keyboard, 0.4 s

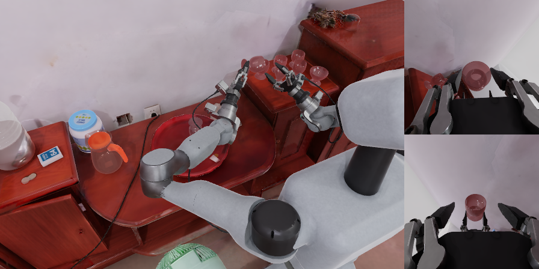R 279 707 961, -74 -44 50, -19 86 47, 97. L 173 690 950, 38 -38 84, 19 -86 -47, 65. Camera 1053, 0 76 65, 100 0 0

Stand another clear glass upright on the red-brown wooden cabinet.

R> x1 L> x17
